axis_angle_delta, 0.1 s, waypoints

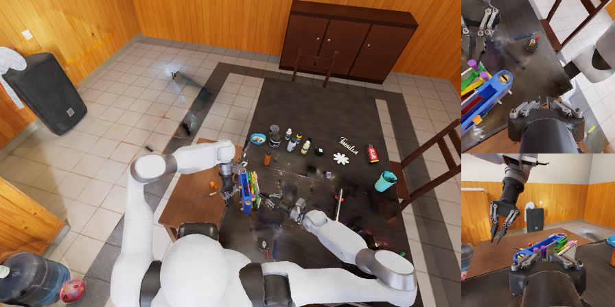R 448 -228 147, 60 76 -25, 78 -62 0, 13. L 383 -77 141, -48 -9 -87, -71 62 32, 17. Camera -119 -62 1162, 63 -1 -77, 1 -100 2

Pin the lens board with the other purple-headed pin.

right position: 0.1 0.0 -0.9; rotation: -0.93 0.35 0.10 0.5; gripper: 0.0
left position: 0.0 0.0 -0.1; rotation: 0.73 0.57 0.38 0.1; gripper: 1.8
